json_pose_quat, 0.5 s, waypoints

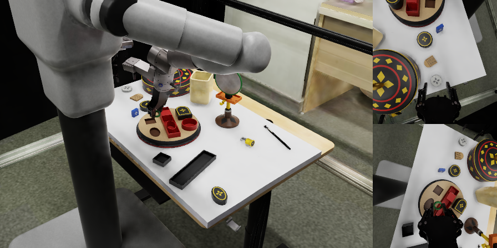R 251 15 90, 8 38 -92, 95 24 18, 28. L 330 354 59, -10 -32 -94, -96 29 1, 61. Camera -359 -932 783, 51 66 -55, 79 -61 0
{"right": {"position": [0.251, 0.015, 0.090], "rotation": [0.081, -0.590, -0.783, -0.179], "gripper": 0.028}, "left": {"position": [0.330, 0.354, 0.059], "rotation": [0.140, 0.587, -0.791, 0.100], "gripper": 0.061}}

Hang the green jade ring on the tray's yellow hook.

{"right": {"position": [0.307, -0.024, 0.119], "rotation": [0.090, -0.700, -0.595, -0.384], "gripper": 0.000}, "left": {"rotation": [0.140, 0.586, -0.791, 0.100], "gripper": 0.062}}
